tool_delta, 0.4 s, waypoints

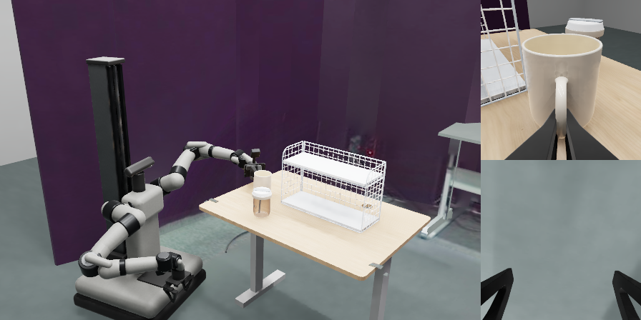R -263 1205 1610, 0 100 -1, 48 0 87, 89. L 87 787 1908, 22 10 -97, -98 -1 -22, 6. Base. Camera 857, 0 34 94, 100 0 0

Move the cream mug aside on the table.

R500500500500500500499 L493521516493500501494 B500500500
